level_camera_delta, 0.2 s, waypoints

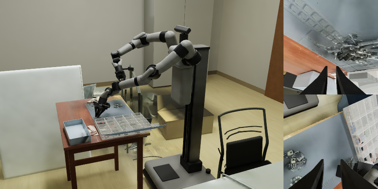R -140 623 1947, 28 82 -49, -7 -49 -87, 24. L -311 791 1733, -33 88 -34, 89 17 -42, 12. Camera 823, 0 34 94, 100 0 0

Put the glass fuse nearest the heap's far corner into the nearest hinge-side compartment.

R500500500500500500501 L500501503501501499499
